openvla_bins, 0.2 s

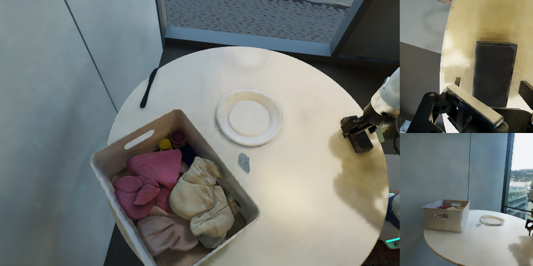R 524 3 959, 0 47 88, -98 18 -10, 88. Camera 865, 0 -47 -88

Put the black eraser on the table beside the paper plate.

128 128 128 128 128 128 255
